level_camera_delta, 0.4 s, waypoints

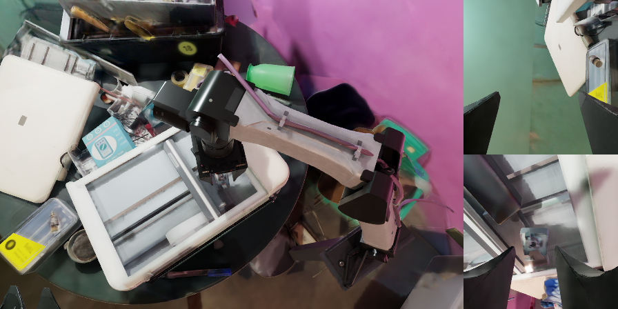R -17 601 165, -2 100 -1, 98 2 20, 43. L -344 574 -59, 7 12 99, 4 99 -12, 86. Camera 764, 1 94 33, 100 -1 0

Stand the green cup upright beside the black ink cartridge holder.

R501468499504497512500 L500500500500500500501
